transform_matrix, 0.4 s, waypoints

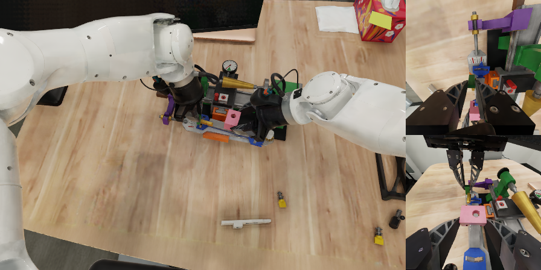R 478 -62 151, 13 70 -70, 99 -17 1, 47. L 479 48 152, -5 -26 -97, 98 -18 0, 14. Camera 81 -15 802, 47 6 -88, 13 -99 0
right matrix: 0.114 0.986 0.125 0.478 0.692 -0.169 0.702 -0.062 0.713 0.007 -0.701 0.151; gripper: 0.047
left matrix: 0.178 0.983 -0.049 0.479 0.949 -0.184 -0.257 0.048 -0.261 -0.001 -0.965 0.152; gripper: 0.014

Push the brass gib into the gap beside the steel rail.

right matrix: 0.116 0.986 0.119 0.484 0.693 -0.166 0.701 -0.057 0.711 0.002 -0.703 0.127; gripper: 0.001
left matrix: 0.173 0.983 -0.056 0.479 0.949 -0.182 -0.258 0.045 -0.264 -0.009 -0.964 0.146; gripper: 0.000
